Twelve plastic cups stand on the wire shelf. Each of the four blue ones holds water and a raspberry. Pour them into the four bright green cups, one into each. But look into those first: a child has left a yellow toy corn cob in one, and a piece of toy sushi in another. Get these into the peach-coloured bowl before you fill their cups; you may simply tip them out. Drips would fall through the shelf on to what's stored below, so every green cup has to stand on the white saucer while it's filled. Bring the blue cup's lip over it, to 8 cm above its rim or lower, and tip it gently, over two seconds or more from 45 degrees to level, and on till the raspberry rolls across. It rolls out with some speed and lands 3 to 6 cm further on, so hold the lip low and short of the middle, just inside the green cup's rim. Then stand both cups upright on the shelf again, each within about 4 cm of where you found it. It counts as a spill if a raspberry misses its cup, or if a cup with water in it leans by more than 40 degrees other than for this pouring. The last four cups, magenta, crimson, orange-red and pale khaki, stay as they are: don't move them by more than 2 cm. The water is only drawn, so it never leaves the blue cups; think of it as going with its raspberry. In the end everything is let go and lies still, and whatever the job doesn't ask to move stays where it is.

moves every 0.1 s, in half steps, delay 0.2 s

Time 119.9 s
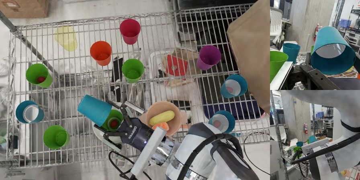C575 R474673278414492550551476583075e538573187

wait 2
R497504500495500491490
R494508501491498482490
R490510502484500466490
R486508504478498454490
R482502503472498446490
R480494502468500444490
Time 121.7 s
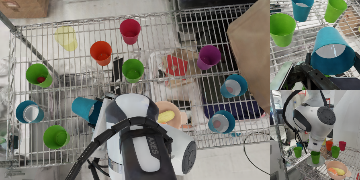C575 R469680279438570536526475593075e510550178

R509472505486504445490
R511470506486504445490
R504472514495490455490
R495472525505478465490
R488474534512466476490
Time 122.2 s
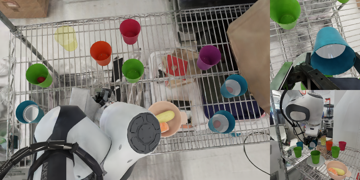C575 R469679279465591524511479597075e497547175

R489478542514460480490
R485482547515454481490
R480488550515452481490
R474492551515450481490
R471494551515448481490
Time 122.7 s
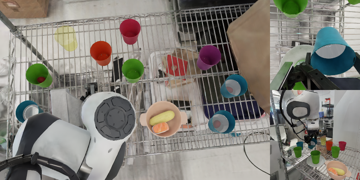C575 R467677282472593522483473595075e493548174

R468494552515448479490
R470494553515448479490
R470494553516448480490
R468494552515448481490
R470494553515448481490
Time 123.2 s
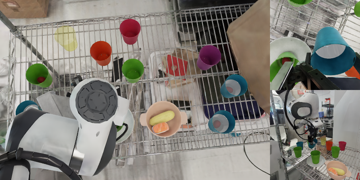C575 R462678287476595520450470581075e491552177

R470494553514448480490
R468494552515446479490
R467496553516446480490
R466498552516446480490
R467498550515446481490
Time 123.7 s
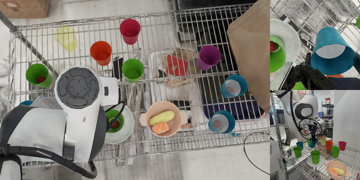C575 R459679292481596520423473557075e489557180

R467500550515446481490
R467500550515446481490
R464502551515446481490
R461504548515446481490
R462508547515446481490
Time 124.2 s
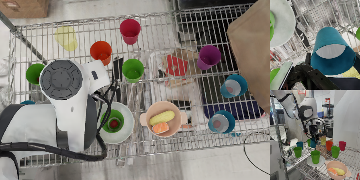C575 R456681297486597522406480526075e487562182

R462510544515446481490
R469504539513462487490
R471504536513464487490
R472502534512466489490
R474502533513466490490e500528513
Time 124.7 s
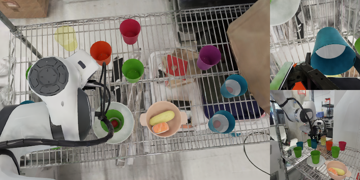C575 R453685301490597523401490497075e486567185

R475498531511476493490e501522511
R476498530512476494490
R480498530512476494490
R480500530515472494490
R480502530514474496490
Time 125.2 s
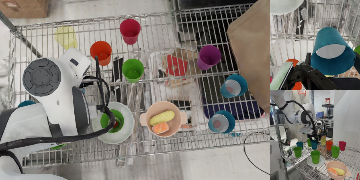C575 R452688302492597524402497480075e486570186

R480498528513482497490
R483492527510488500490
R483486527509494502490
R481482526509496502490
R481482526509496502490
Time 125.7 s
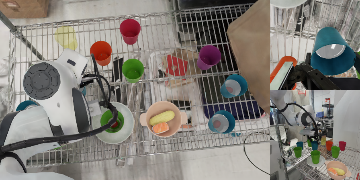C575 R451690302493597525404501471075e486571187

R481484526509496502490
R484486520507498503490
R489492514
R494498508
hold
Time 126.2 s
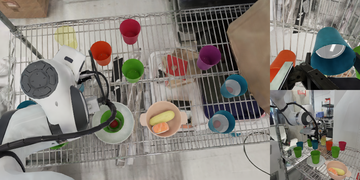C575 R450688305492596528405501469075e486572187

hold
hold
hold
hold
hold
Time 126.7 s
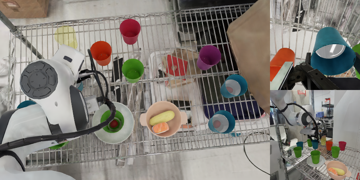C575 R449688306491595529405501469075e485573188

R501520498
R501540498
R500548500
R499550502
R497536503
R498522506
R498508506
R499504502
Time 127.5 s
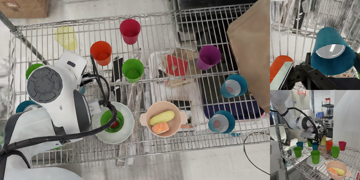C575 R449696305492595529405501469075e485577189

R498504499
R498504499
R498504499499500502514
R498504499499500502514
R498504499498500499514
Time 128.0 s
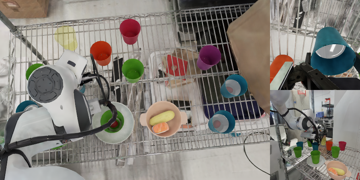C575 R449696306491595529405501469075e485578189

R498504499498500499507
hold
hold
hold
hold
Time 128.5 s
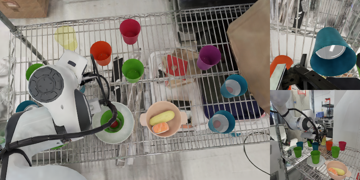C575 R449696306491595529405501469089e485578189

R501498496
R501500496
hold
R503470497
R504440498498502499500
R518424484498504499500
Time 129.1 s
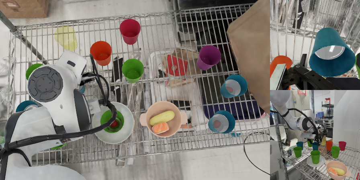C575 R449696306491595529405501469089e485578189

R535414466496508499500
R555428444496510499500
R570446423494510498500
R580464408494510498500
R584472403494510498500
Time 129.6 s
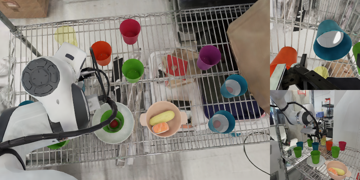C575 R451686306492595529404501471089e486571187

R584478403497510500500
R584478403497510500500
R582480405499510502500
R582480405499508502500
R576480410499508502500
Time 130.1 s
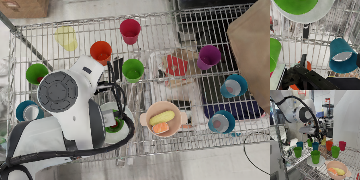C575 R465683293495597525403501476089e491558181

R568482416502506501500
R558482426
R539482442
R533484450502502501500
R528484456
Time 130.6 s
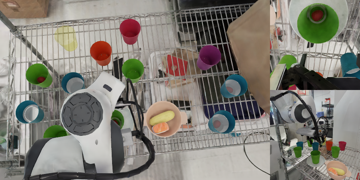C575 R476683283496597523402501480089e495551177

R527484460
R526484465504502501500
R526484467
R525484469
R525486469504502501500
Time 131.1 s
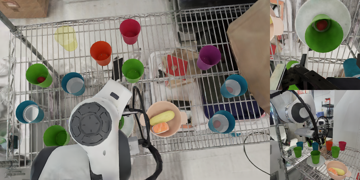C575 R480683278496597522402501481089e496548175

R525486469
R520486472
R515484479
R511484480
R510484485
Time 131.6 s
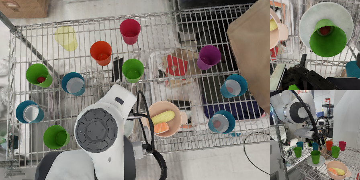C575 R482683276497598522402501482089e497546174

R510486485
R510486485
R508488483
R507490485
R502494491
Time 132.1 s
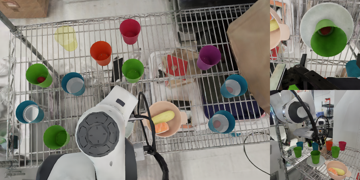C575 R483682275496597524402501482089e498545173

R500498497
hold
R497504503
R496504505
R496504505
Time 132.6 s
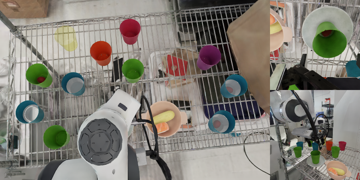C575 R483680273496597524402501482089e498543171

R496504505
R496504505
R499504504
R499504504
R499504504
R499530504
R499556504
R501578506
R499590507
R498572512
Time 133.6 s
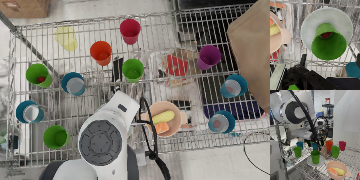C575 R483685272496597524402500482089e498546173

R499550514
R497526516
R497508516
R497500513
R497498510
